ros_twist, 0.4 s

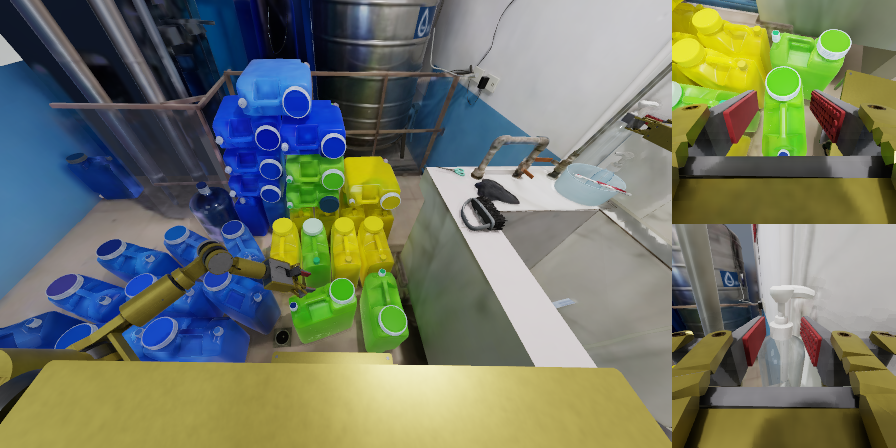R 732 -908 1059, 97 -22 -8, -22 -98 1, 40. L 428 92 565, 23 -59 -78, -95 -32 -3, 58. Base. Camera 62 3 1317, 66 -1 -75, 1 -100 2

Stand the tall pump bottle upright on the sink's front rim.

right_twist: {linear: {x: 0.052, y: -0.010, z: -0.012}, angular: {x: 0.00, y: -0.04, z: -0.01}}
right_gripper: {position: 0.039}
left_twist: {linear: {x: 0.000, y: 0.000, z: 0.000}, angular: {x: 0.00, y: 0.00, z: 0.00}}
left_gripper: {position: 0.058}
cmd_vel: {linear: {x: 0.000, y: 0.000}, angular: {z: 0.000}}
